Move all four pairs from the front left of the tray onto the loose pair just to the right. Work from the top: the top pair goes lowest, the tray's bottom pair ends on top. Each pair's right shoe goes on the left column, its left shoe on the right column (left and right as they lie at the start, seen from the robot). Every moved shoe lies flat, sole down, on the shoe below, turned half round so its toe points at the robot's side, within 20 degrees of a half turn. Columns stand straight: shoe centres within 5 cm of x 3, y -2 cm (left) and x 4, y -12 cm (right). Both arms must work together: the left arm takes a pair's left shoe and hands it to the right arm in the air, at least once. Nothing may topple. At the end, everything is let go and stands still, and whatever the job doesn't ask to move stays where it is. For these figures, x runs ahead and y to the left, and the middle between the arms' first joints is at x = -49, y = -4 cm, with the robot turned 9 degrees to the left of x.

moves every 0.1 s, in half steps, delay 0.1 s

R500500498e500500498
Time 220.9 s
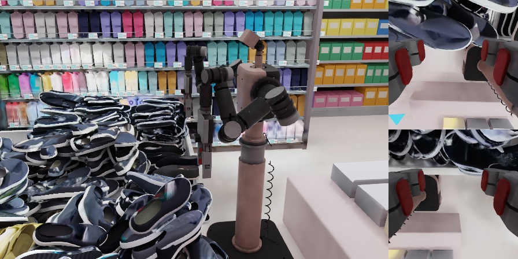C521 R487673799497600500490500600105e509621823 L511671587499600501487499599105e538619569

R498500484498504500500e497500492 L498500504
R497502470496510498500e496500485 L498498504
R496502459494516497500e494500481
R498502449494520497500e493500475
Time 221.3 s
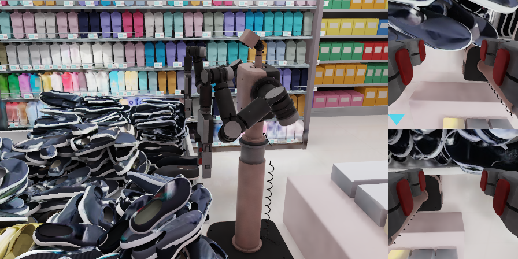C521 R487674795499600498498502600105e509621821 L511671587499600501487499599104e538619569

R497502439492522495500e491498471
R498502431492526495500e490498467
R500502426492532495500e490498461
R501502420493534493500e491496457
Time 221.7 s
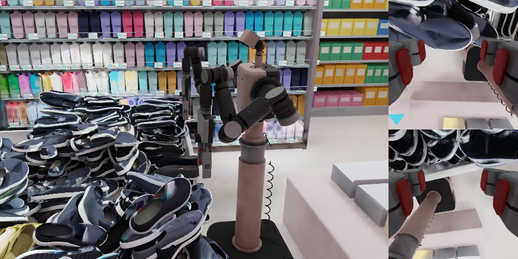C521 R487675784501600494517505598105e507620815 L511671587499600501487499599104e538619569

R501502416495534491500e491494455
R502502414495536491500e491492453
R504500410495538493500e493492451
R506498408497540494500e494490447
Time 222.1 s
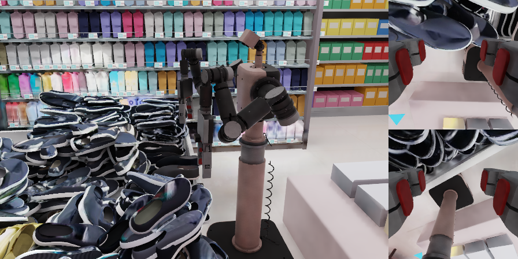C521 R487675764505599489549507587105e505619805 L511671587499600501487499599104e538619569

R508498408497540492500e496488445
R510498411497540492500e498488445
R512498411499540494500e500486446
R512498413501540494500e502484448
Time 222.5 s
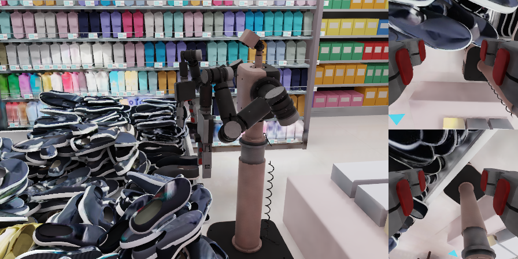C521 R489675745507599486575504566105e505617794 L511671587499600501487499599104e538619569

R511498417501540494500e504484448
R511496421498538496500e506486450
R512496425498534498500e507486455
R512496431500532498500e509484457
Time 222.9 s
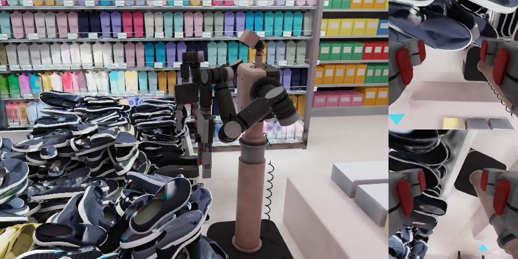C521 R491675731506599484591501542105e505614785 L511671587499600501487499599104e538619569

R511496437500530498500e509484457
R513494441500528498500e510486463
R510494451500524498500e510488467
R509496457498520500500e509492475
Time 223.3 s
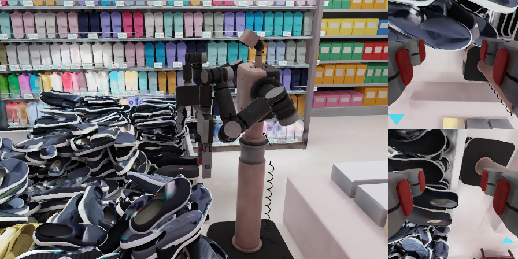C521 R493675718504599484598499518105e507611777 L511671587499600501487499599104e538619569

R508496465498516500500e506494481
R505496474500510500500e506494485
R504498484e503496490
R503498490e502500496
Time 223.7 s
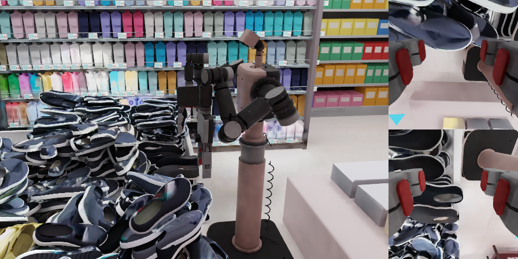C521 R494675713503599484600499509105e508610774 L511671587499600501487499599104e538619569

R501496494
R501496494
R503498494
R503498494
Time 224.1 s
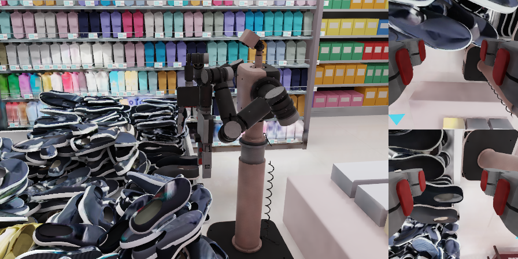C521 R494675713503599484600499508105e508609773 L511671587499600501487499599104e538619569

R501498494
R501498494
R503498494
R500498496
R501496494
R503496494
R503498494
R501498494
R501498494
R503498494
R502498496
R500498496
R501498494
R503496494
R503496494
R501498494
R501498494
R501498494
R501498494
R500496496
R502496496
R503498494
R501498494
R501498494 L497506508e497504506
R503498494 L487518529e490512521
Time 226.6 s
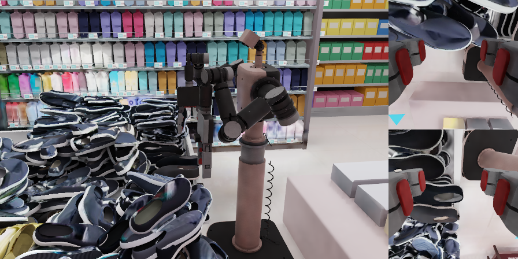C521 R494674712502599484600499509105e508610773 L510672587499600501487499599104e537620571

R503498494 L474534555498498498500e481520542
R501498494 L465548583496498500500e475526562
R501496494 L458554602494500503500e475532576
R503496494 L455556618495502508500e478532586
